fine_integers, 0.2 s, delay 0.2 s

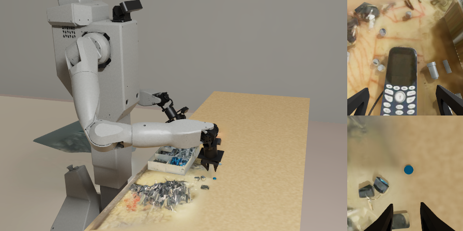R 614 -187 74, 0 32 -95, 100 -2 0, 32. L 337 210 67, 62 -12 -78, -18 -98 1, 78. Camera 973 -1651 874, -33 88 -34, 94 35 0
61382,-18688,7405,-20633,-20294,-3317,3190,33684,20952,6673,28865,-2490,10200,7784

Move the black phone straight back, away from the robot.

60949,-24388,8374,-20609,-20254,-3380,3300,33477,21402,5369,28968,-2695,9973,7832
